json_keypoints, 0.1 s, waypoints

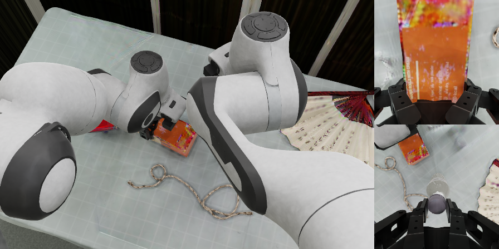R 535 -7 260, 0 0 -100, 81 -58 0, 28. L 549 209 32, -1 0 -100, -98 19 1, 72. Camera 160 -18 1028, 38 13 -91, 33 -94 0
{"right": {"points": [535.1, -7.0, 379.8, 515.9, 7.5, 259.8, 555.0, -20.7, 259.8]}, "left": {"points": [550.1, 209.4, 151.9, 503.7, 217.5, 32.3, 594.5, 200.1, 31.6]}}

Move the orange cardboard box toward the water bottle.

{"right": {"points": [535.3, -7.0, 379.6, 526.9, -1.5, 259.6, 543.2, -13.0, 259.6]}, "left": {"points": [548.8, 211.4, 148.0, 522.4, 215.6, 28.0, 574.5, 205.9, 27.9]}}
